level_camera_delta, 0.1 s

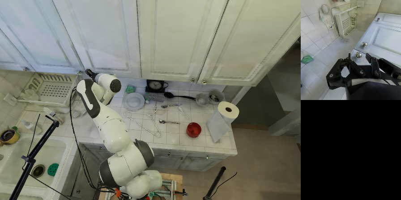R -397 768 724, -64 44 63, -52 -85 7, 58. Camera 1291, 0 82 57, 100 0 0

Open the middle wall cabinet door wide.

R492503512502498501501
